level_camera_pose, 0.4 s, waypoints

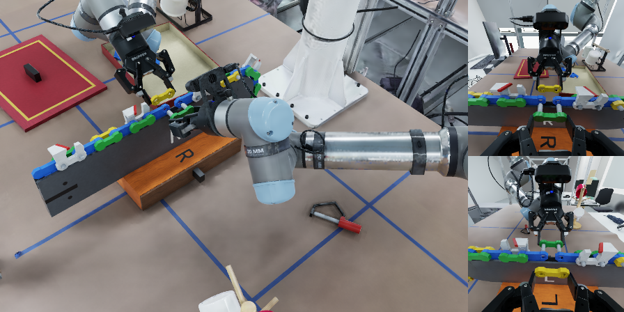R -126 719 811, 54 58 -61, -75 0 -66, 64. L -65 715 741, -55 59 59, 73 0 68, 64. Camera 904, 5 75 66, 100 -7 0
R468680453554558439425500434064 L484679435445559559573500568064

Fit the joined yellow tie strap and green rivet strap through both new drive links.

R468680453554557438425500434023 L482679437445559559573500568024
